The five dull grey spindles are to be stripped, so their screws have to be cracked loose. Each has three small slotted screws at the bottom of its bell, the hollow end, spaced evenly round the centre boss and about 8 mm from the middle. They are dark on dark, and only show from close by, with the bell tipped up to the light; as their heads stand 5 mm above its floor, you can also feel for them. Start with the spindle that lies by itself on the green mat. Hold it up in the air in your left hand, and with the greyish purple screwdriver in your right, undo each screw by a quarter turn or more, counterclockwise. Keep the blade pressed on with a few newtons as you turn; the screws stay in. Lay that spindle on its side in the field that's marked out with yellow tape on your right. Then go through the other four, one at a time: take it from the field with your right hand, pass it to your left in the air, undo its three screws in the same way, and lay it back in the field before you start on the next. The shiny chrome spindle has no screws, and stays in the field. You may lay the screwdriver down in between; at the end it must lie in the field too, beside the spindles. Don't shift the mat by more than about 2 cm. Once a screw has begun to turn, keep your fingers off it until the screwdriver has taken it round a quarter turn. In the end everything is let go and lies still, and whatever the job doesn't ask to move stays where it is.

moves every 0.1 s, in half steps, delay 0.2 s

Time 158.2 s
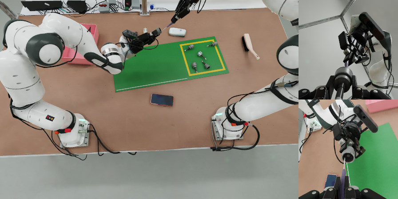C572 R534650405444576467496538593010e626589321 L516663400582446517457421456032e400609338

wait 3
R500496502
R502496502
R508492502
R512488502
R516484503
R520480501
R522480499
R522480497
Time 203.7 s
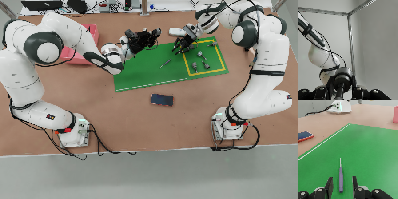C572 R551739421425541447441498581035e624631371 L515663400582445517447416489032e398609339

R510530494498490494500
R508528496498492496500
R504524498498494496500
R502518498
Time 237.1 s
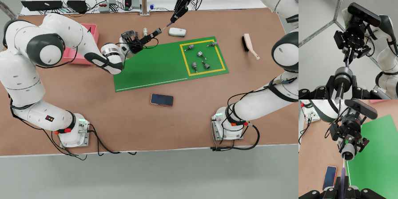C572 R533650405453581465495537593010e624591325 L516663400583446517472436429032e400608337

hold
R500502500
R500504502
R500504502
R498506502
R498508502
R498508502
R496510502
R496510502
R496512502
R496512502
R496512502
R498512504
R498512504
R498512504
R498510504
R498508506
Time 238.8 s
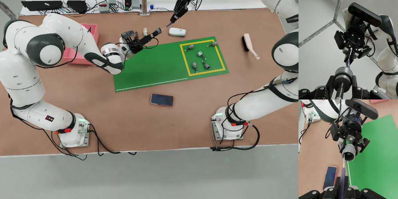C572 R533650404453581465495537593010e624591325 L516663400583446517472436429032e400608337

R498504504
hold
hold
hold
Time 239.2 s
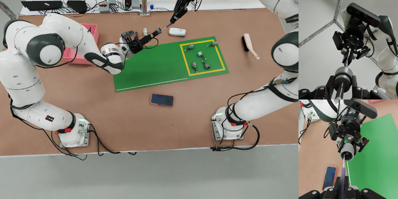C572 R533651405453581465495537593010e623591325 L516663400583446517472435429032e400608337

hold
R496500500
R496500500
R494502500
R494502498
R492502498
R492504498
R492504498
R492504498
R492504498
R492504498
R492504498
R492504498
R492502498 L502498496
R492502498 L502496496
R494502498 L502496496
R494502498 L502496496
R504496500 L502496496
R514488501 L502496496
R520484503 L502496496
R526480503 L502496496
R524478503 L502496498
R522476503
R516478505
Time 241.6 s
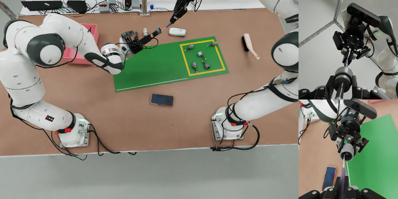C572 R533651405453581465496537593010e623591325 L516663400582446517472435429032e400609338

R512482502
R510484502
R506488502
R506488502
R506490500
R504490500
R504492500
R504492500
R504494500
R504494500
R504494500
R504494500
R504494500
R504494500
R504494500
R504494500
R504494500
R504496500
R504496500 L498504498
R504498498 L498504496
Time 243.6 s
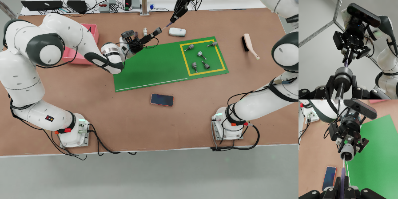C572 R533650405453581466495537593010e624591325 L516662400582446517472436429032e400608337

R504498498 L498504496
R504498500 L498502496
R504500500
R504500502
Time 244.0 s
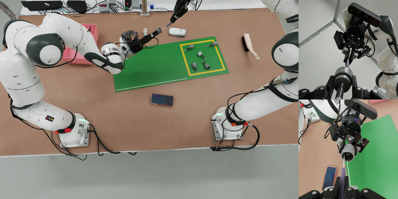C572 R533650405453581465495537593010e624591325 L516663400583446517472435429032e400608337

R504500502
hold
hold
hold
hold
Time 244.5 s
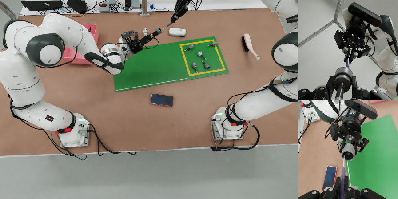C572 R533650405453581465495537593010e624591325 L516663400583446517472435429032e400608337

hold
R498500500
hold
R498502500
R496504500
R496506500
R496506500
R494508500
R494508500
R494510500
R492510500
R492510500
R494510500
R494510500
R494508500
R494508502
R496504502
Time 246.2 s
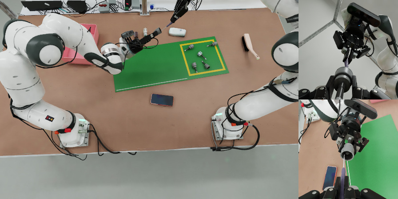C572 R533650405453581465495537593010e624591325 L515662400583446517472436429032e400608337

R498502502
hold
hold
hold
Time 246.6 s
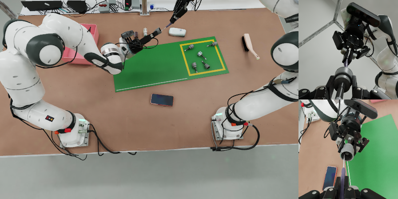C572 R532651405453581465495537593010e623591326 L515663400583446517472436429032e400608337

hold
R506496500
R512494502
R514490503
R518484503
R516484501
R514482501
R512484499500500502491
R510486498
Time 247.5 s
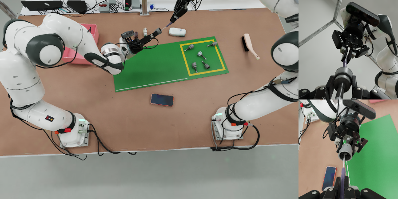C572 R533650405453581465495537593010e623591325 L516662400583446516472436429032e400608337

R508488498
R506488498
R506490496
R506492496
R506492496
R504494496
R504496496
R504496496
R504496496
R504496496
R504496496
R504496496
R504496496
R504498494
R502498494
R502500494
R500500496
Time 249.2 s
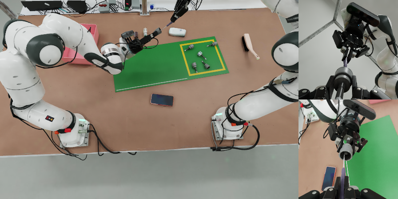C572 R533650405453581466495536593010e624591325 L515662400582446516472436429032e400608337

hold
hold
hold
hold
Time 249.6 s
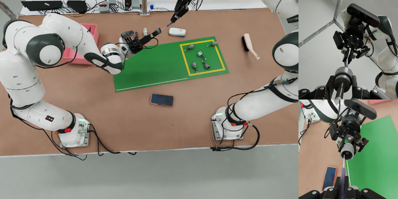C572 R533650405452581465495537593010e624591325 L515662400582446517472436429032e400608337

R498500500
R496500500
R494500500
R494502500
R494504500
R494504500
R492506500
R492506500
R490506500
R490506500
R490504502
R492504502
R492504502
R492504504
R494504504
R494504506
R496504506
R496502504
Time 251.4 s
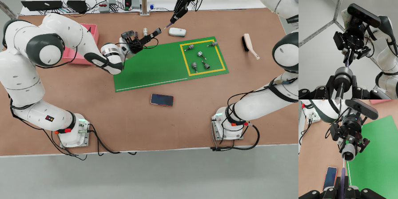C572 R533650404452581465495537593010e624591325 L515662400583446517472436429032e400608337

R498502504
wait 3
R504496502
R508494502
R512488504
R516484505
R514484503
R512482501
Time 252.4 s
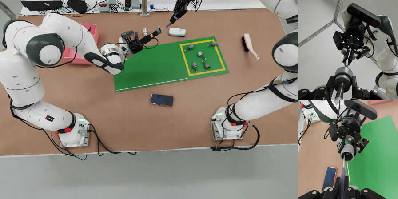C572 R532650405452581465495537593010e624591325 L515663400583446517472435429032e400608337

R510484498
R508486498
R506488498
R506488498
R506492496
R506494496
